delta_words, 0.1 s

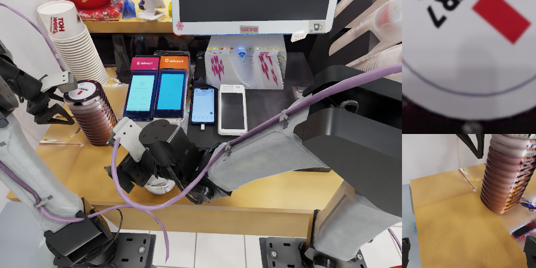R -192 417 272, -84 35 41, 44 0 90, 89. L -390 428 432, 39 90 17, 39 1 -92, 89. Camera 561, -2 79 62, 100 2 0

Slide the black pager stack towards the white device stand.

L right 11 up 1 away 9 cw 8 tipright 3 open 1
